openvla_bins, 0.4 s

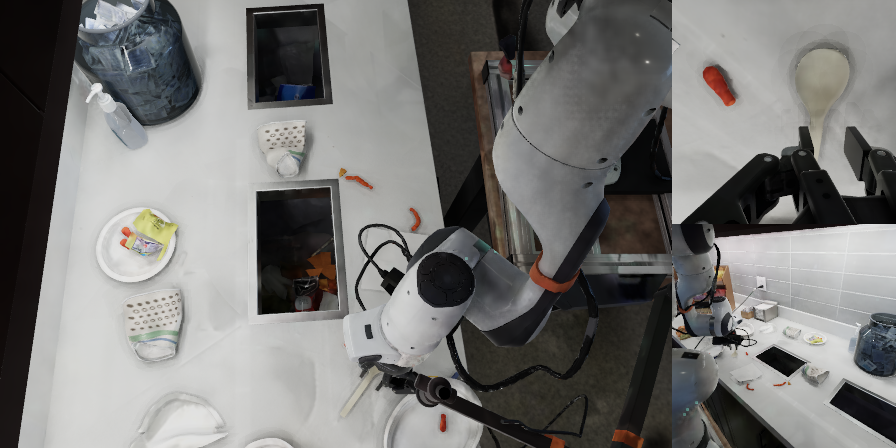R 64 263 833, -19 58 79, 78 57 -24, 30. Camera 904, 0 -36 -93

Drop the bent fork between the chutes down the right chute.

126 133 135 128 128 128 87
